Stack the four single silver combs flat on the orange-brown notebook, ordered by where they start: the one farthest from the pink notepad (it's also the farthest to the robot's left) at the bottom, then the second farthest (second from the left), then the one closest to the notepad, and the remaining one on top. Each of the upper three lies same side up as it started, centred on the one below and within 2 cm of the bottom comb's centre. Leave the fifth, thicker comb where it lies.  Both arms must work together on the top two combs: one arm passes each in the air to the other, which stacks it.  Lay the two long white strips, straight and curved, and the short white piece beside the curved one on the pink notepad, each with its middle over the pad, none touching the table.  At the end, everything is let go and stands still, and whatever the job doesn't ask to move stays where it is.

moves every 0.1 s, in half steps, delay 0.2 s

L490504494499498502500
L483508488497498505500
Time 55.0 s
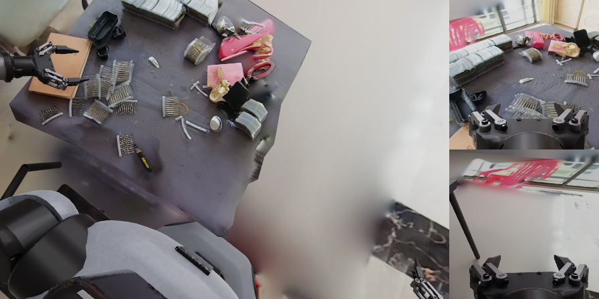C574 R629719247519557580597501476090e548677128 L408712374574557535540504408090e359673256

L458520471493496514492
L441528456490492519492e474448459
L423534442487490524485e471436447
L410544431482490529489
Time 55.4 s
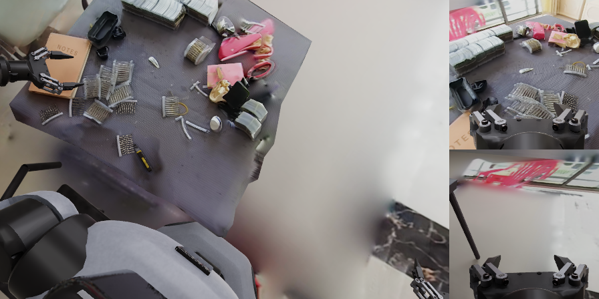C574 R629719247519557580597501476090e548677128 L400715369568564535543503410084e358669251

L406542432482488527484
L406540432482488527489
L416536440483488523487e484442467
L430530448484490518492e484442477
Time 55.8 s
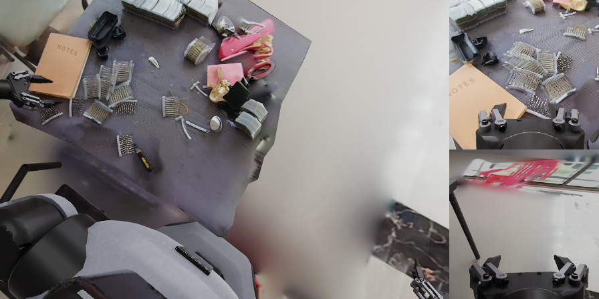C574 R629719247519557580597501476090e548677128 L381725355551581530550501413066e354658242

L452522462489494513493
L470512478494498510500
L486506491
hold
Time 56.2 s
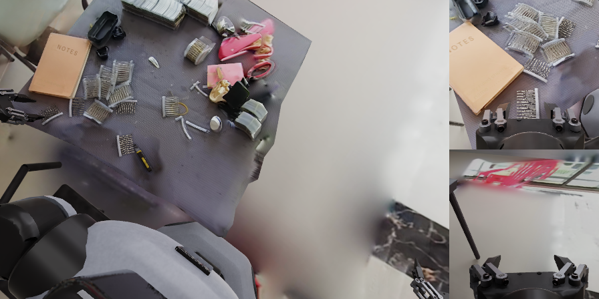C574 R629719247519557580597501476090e548677128 L370730347541588525554499416056e352651238

hold
hold
L507510504
L514522507
L520532506
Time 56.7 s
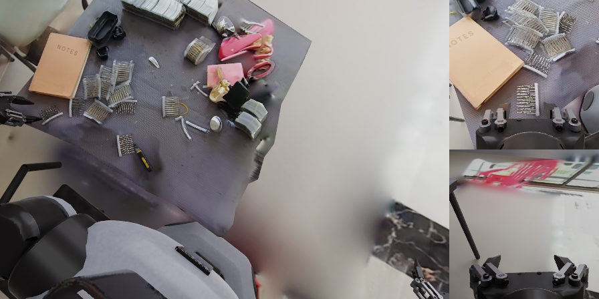C574 R629719247519557580597501476090e548677128 L370730348540588526554500416056e352651238

L520538506
L513536503
L507530503
L502518501
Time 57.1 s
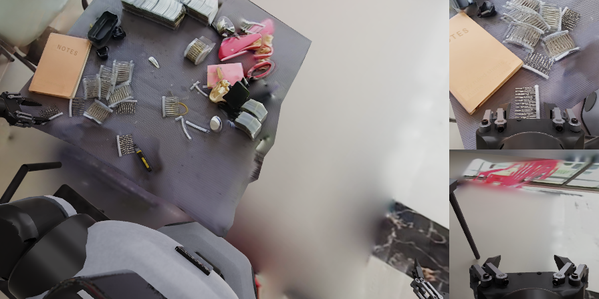C574 R629719247519557580597501476090e548677128 L373737349540588525554499416056e352653240

L502508500
L500502500500500500472
L500502500500500500472
L500502500500500500481
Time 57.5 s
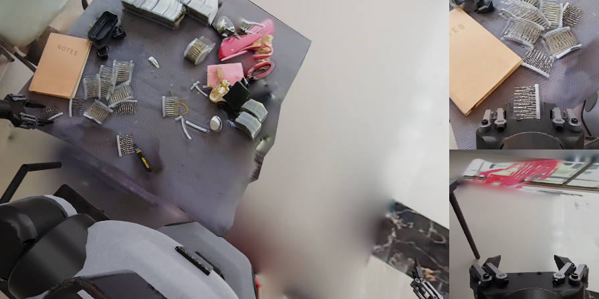C574 R629719247519557580597501476090e548677128 L374739349541588525554499416048e353654240

L500502500500500500489
L498502500500500500489
L498502500500500500489
L500490500
L500480498
L500466500
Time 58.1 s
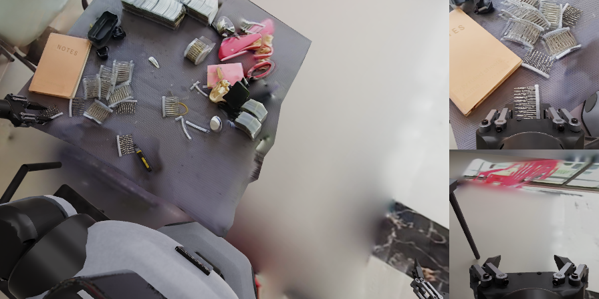C574 R629719247519557580597501476090e548677128 L373739349541588525554499416040e352653240

L500458500
L500460500
L502468500
L502482500
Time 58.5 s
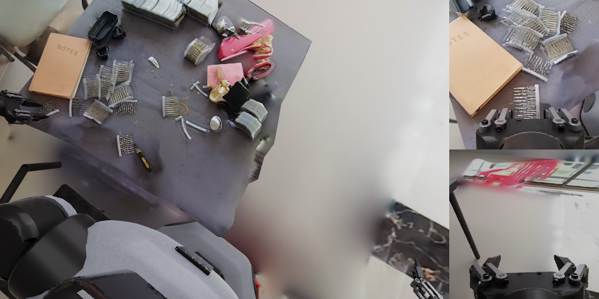C574 R629719247519557580597501476090e548677128 L373732349541588525554499416040e352651240

L502494500e496486501
Le496488501
hold
hold
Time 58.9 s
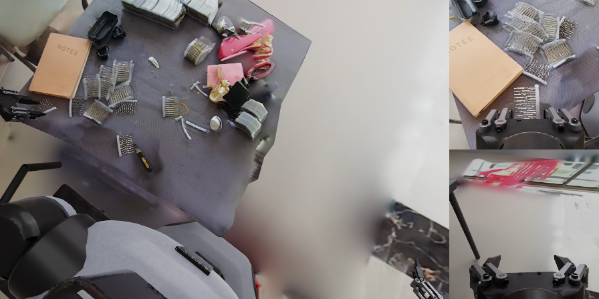C574 R629719247519557580597501476090e548677128 L373729349540588526554499416040e351649239

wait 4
L503500514
L506498525
L511498557
L515498581
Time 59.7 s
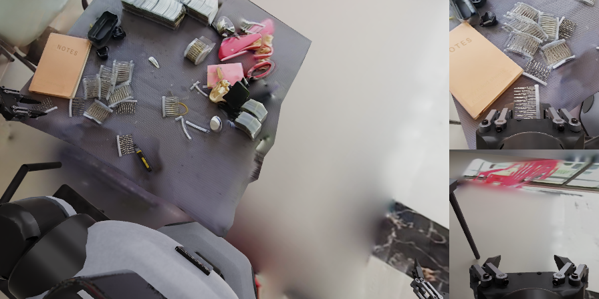C574 R629719247519557580597501476090e548677128 L374729351541588525554499416040e351649244

L522496604
L522498614500496500490
L519502600
L512510579
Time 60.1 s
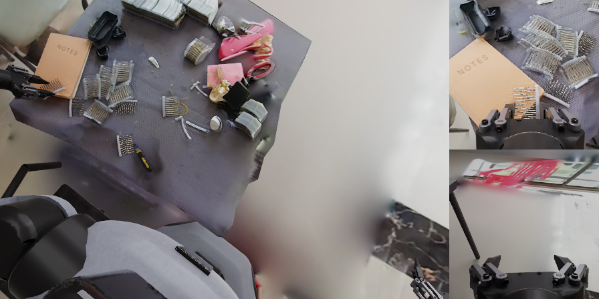C574 R629719247519557580597501476090e548677128 L379729371541588525554499416040e350650259

L503520547
L500526525
L496528509e501494514
L497526505e500492510
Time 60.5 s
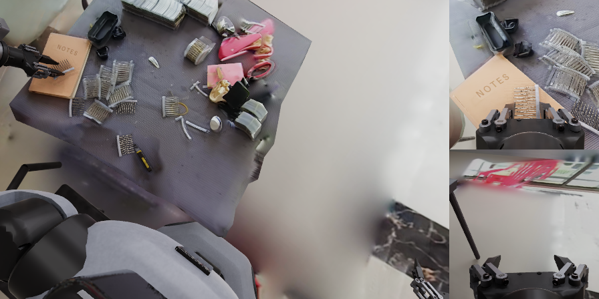C574 R629719247519557580597501476090e548677128 L382732382540588526555499416040e351649272

L496516499
L495508497
hold
hold
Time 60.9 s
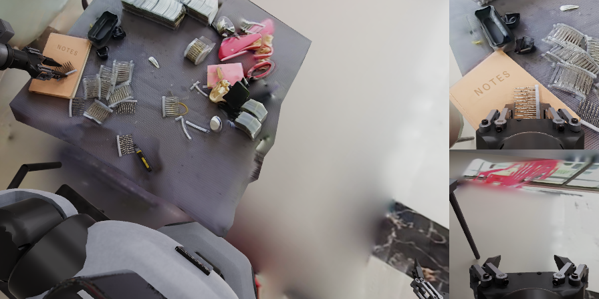C574 R629719247519557580597501476090e548677128 L382735382540588526555499416040e351649273

L498500500500498500517
L498500500500498500517
L498500500500500500512
L498498500
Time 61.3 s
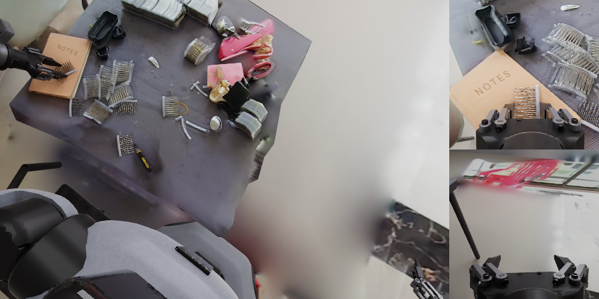C574 R629719247519557580597501476090e548677128 L381735382540588526555499416053e351649273

L500486498500498500500
L500474498
L506468488500488500500
L508470480500476500500
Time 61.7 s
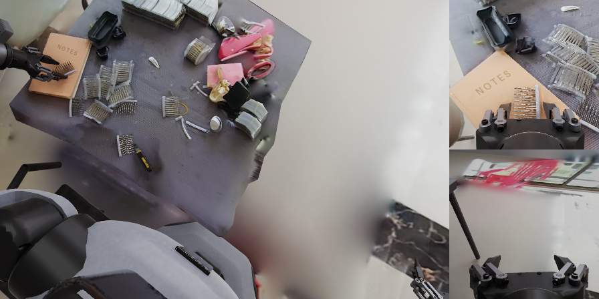C574 R629719247519557580597501476090e548677128 L381732382540588527557499418055e351650269

L516480463502464500500
L524486455502458500500e485462427
L535492449501454498500e475384446
L524504435497452503500
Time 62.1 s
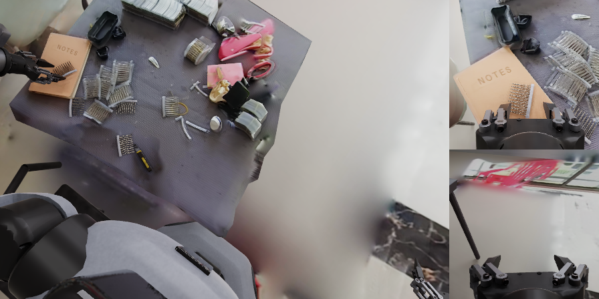C574 R629719247519557580597501476090e548677128 L384728376532587539578499438055e349644260

L520510426495448503500e490398465
L523508425495446503500e497448462
L529504432499448502500
L536502436500452500500
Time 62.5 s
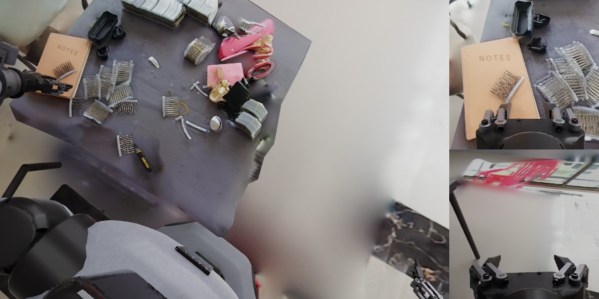C574 R629719247519557580597501476090e548677128 L386729365515588546595499470055e347632252

L539500448501458496500e501506485
L536500459501464496500e498480511
L519504467498476500500
L516502480498488500500
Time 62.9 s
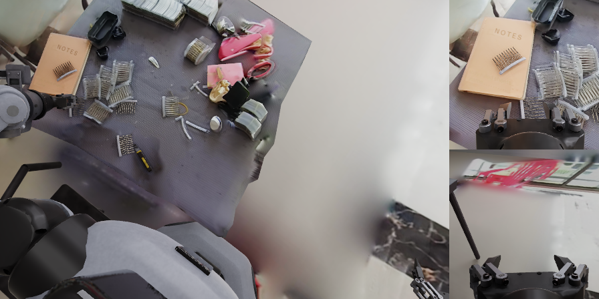C574 R629719247519557580597501476090e548677128 L391729354499587549600499504055e348633247

L509498494e499484513
L506498501e498482511
hold
hold
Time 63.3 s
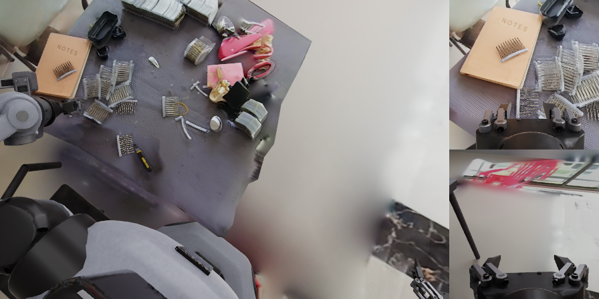C574 R629719247519557580597501476090e548677128 L393730352496588548600499510055e347631250

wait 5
L500510508
L500522516500504500500
L496534519
L494540520500504500500e498488544
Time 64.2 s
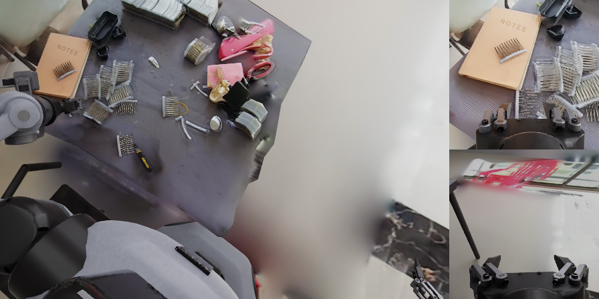C574 R629719247519557580597501476090e548677128 L393731354497588548600499508055e347630253

L496538511e499484539
L490536500
L493522497
L496510499
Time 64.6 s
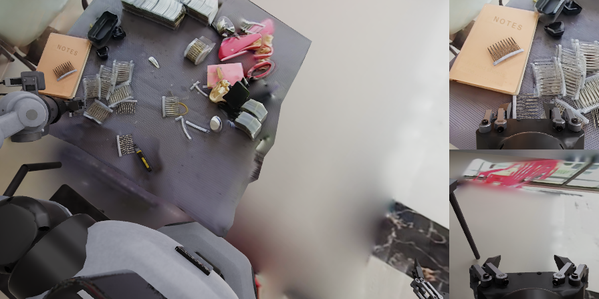C574 R629719247519557580597501476090e548677128 L393738356498587549600499506055e347629259

L498502500500500500473
L498502500500500500473
L498502500500498500482
L498502499500498500489
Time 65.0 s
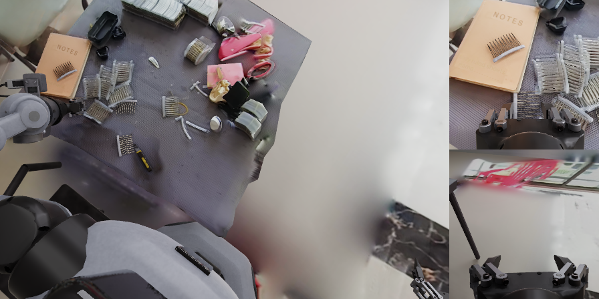C574 R629719247519557580597501476090e548677128 L393739356498588548600499506040e347629260

L498502499500500500489
L498502499500500500489
L494494493
L489486488
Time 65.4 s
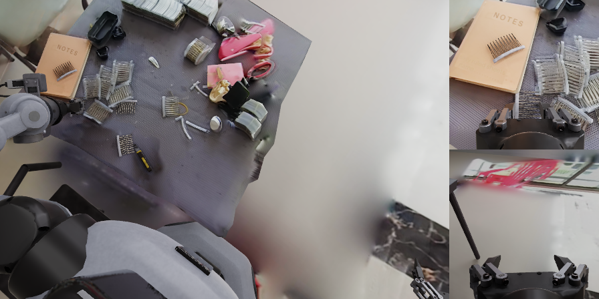C574 R629719247519557580597501476090e548677128 L393739357499587549600498506040e347628259

L491470490
L494460493
L497460497
L500464498
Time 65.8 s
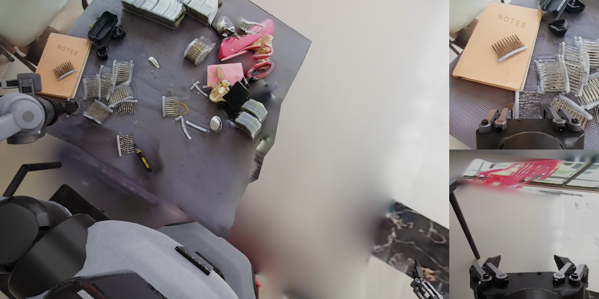C574 R629719247519557580597501476090e548677128 L392733355498588548600498506040e347627254

L500478500
L500492500e500492502
Le499492506
hold
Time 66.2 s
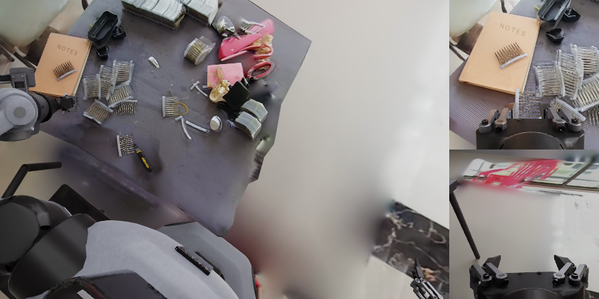C574 R629719247519557580597501476090e548677128 L391729355498587549600499506040e347626252

hold
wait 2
L497500507500506500490
L495500514500514500490
L484498526499526502490
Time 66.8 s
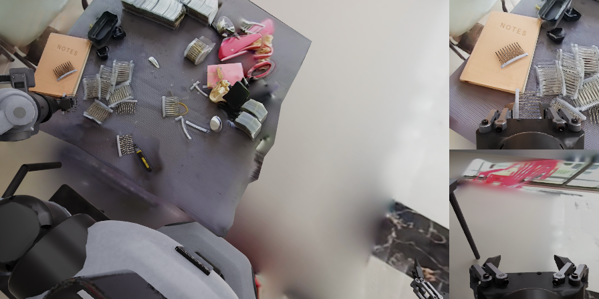C574 R629719247519557580597501476090e548677128 L392729355500587549600498504040e347625253

L478496538499538502490
L469494552500548502490
L464496558500552502490
L461496561501552504490
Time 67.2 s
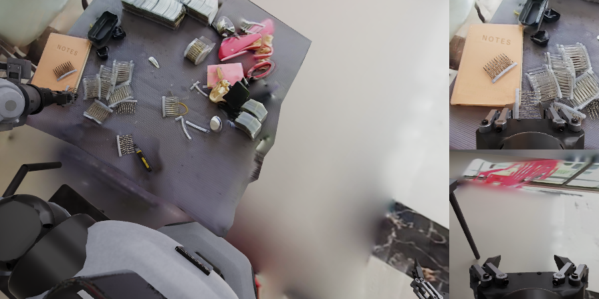C574 R629719247519557580597501476090e548677128 L391728364517587546595497469040e347621258

L461496561501554504490
L461496561499554502490
L459496561499552502490e508522570
L462500556501544504490e507538558
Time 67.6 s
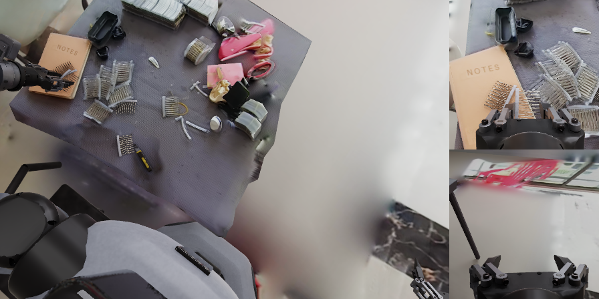C574 R629719247519557580597501476090e548677128 L388727374533587536577497436040e348619268

L469504552502534501490
L479518532502520501490
L479526517500508502490
L486530503e502530508
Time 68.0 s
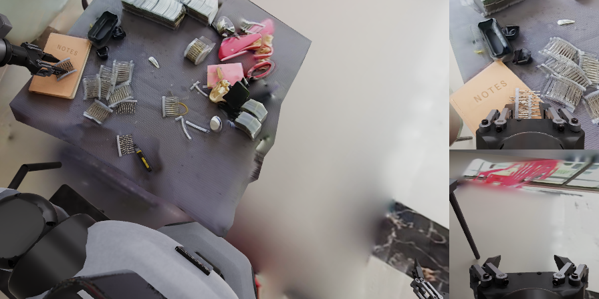C574 R629719247519557580597501476090e548677128 L385728383541587527556499417040e350623279

L492530502e500534500
L497516503
L494506501
L494500501
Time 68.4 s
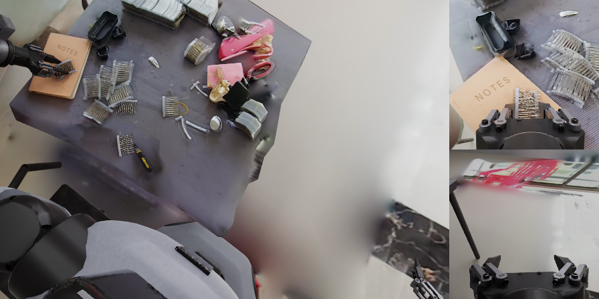C574 R629719247519557580597501476090e548677128 L383733383541588526555499417040e351626282

L496500501
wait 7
L498500500500500500516
L498500500500500500516
L500500500500500500512
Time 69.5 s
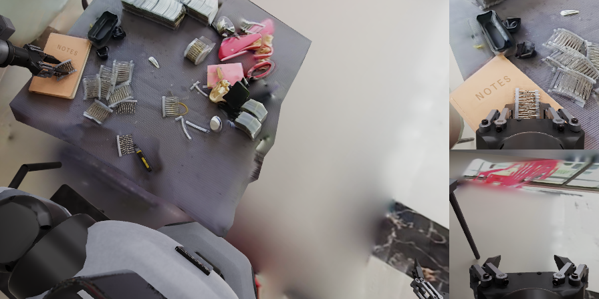C574 R629719247519557580597501476090e548677128 L383733383541588526555499417042e350627282

hold
L503488497
L505474497500502500500
L529470485499510502500
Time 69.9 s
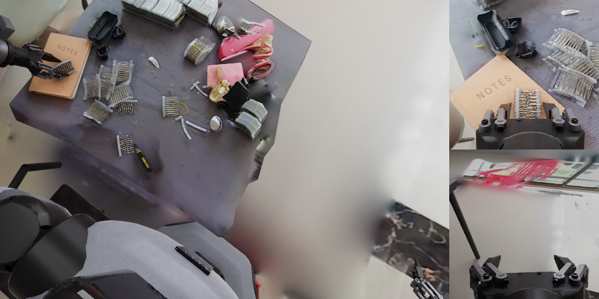C574 R629719247519557580597501476090e548677128 L382733383540588526556499417054e350627281

L549472474497516505500e496508482
L580482457497524505500e497508486
L601490450497528505500
L615500438496534507500
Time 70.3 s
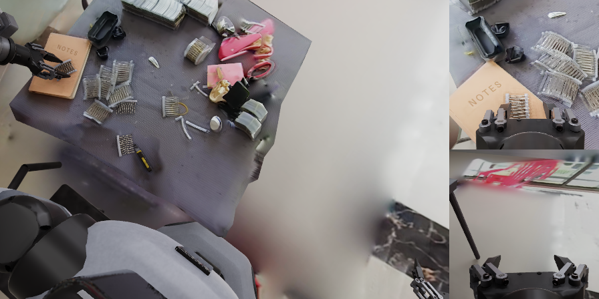C574 R629719247519557580597501476090e548677128 L390728378539590521547500412054e350627279

L618504433496538509500
L619506431496538511495
L619506431496536511495
L605506439496532509495e510508535
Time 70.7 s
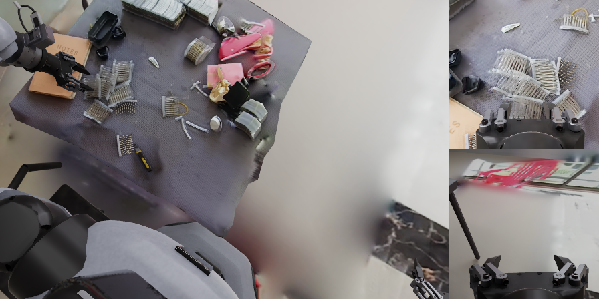C574 R629719247519557580597501476090e548677128 L412729366535593509525500403053e351626282

L590506446497528507500e512510534
L563502463499518504500
L543502474499512502500
L520500487500506500500
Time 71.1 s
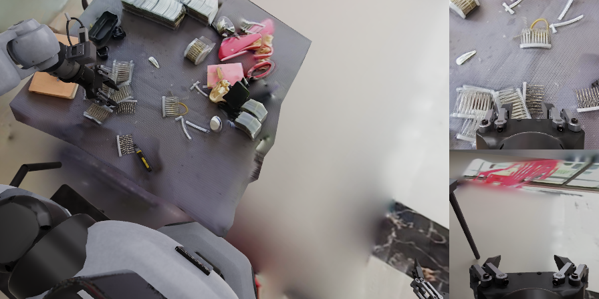C574 R629719247519557580597501476090e548677128 L430730356531595501507499400049e352627287

L507500494
hold
hold
hold
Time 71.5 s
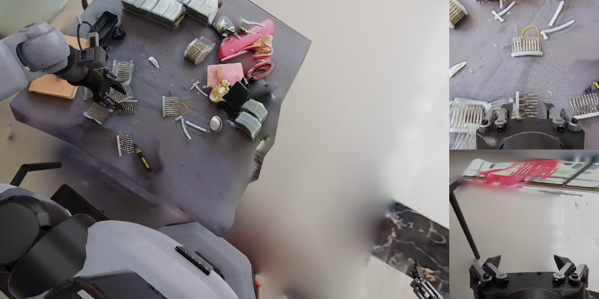C574 R629719247519557580597501476090e548677128 L432730355531595501504499400049e353627289

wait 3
L503506497
L506512499
L510512498498502500500
L508512498
L506512501
L504514501
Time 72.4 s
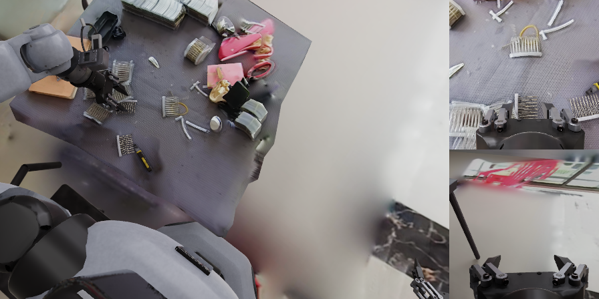C574 R629719247519557580597501476090e548677128 L434732354531595500503499400049e354627291

L504514501500502500500
L502514500
L502514500
L504514501
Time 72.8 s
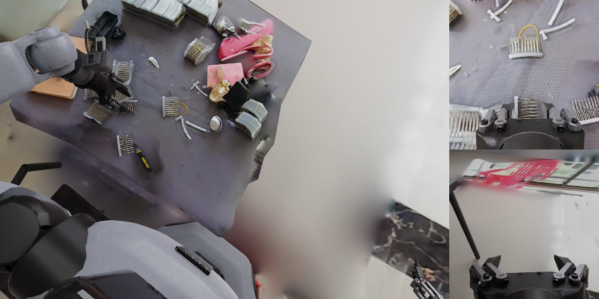C574 R629719247519557580597501476090e548677128 L434734354531595500502499400049e355627293

L504514501
L502510500
L500510500
L500512502
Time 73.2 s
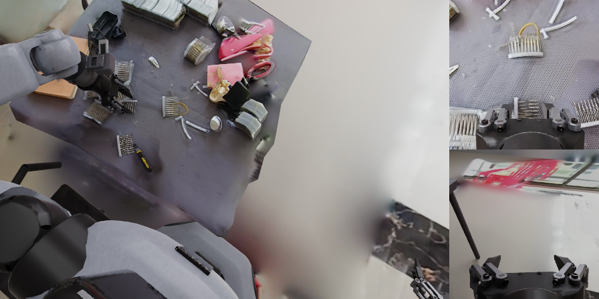C574 R629719247519557580597501476090e548677128 L435737354530595500503499400049e355627294

L500514500
L500514500
L500510500
L500506500
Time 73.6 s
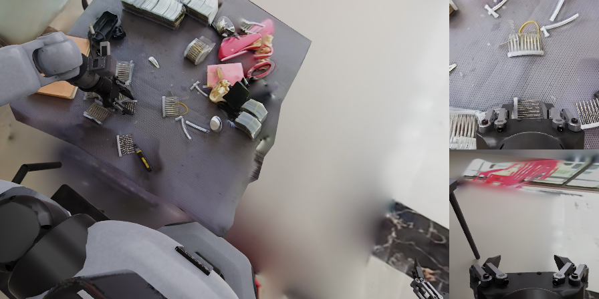C574 R629719247519557580597501476090e548677128 L435739355531595500502499400049e356627295

hold
L500500500
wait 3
L500500500500500500479
L500500500500500500479
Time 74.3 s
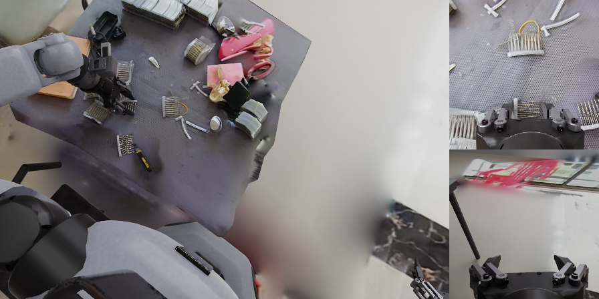C574 R629719247519557580597501476090e548677128 L436739355531595500503499400046e356627296

L500500502500500500486
L499500502500500500489
L499500502500500500489
L499500502500500500489
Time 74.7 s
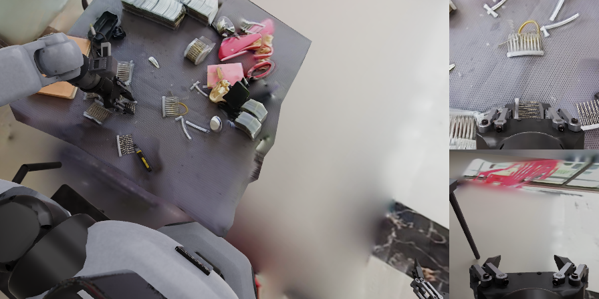C574 R629719247519557580597501476090e548677128 L436739354531595499502499400040e356627295

L503500495
L506500488
L508490482
L508480482
L508468490
L509460494
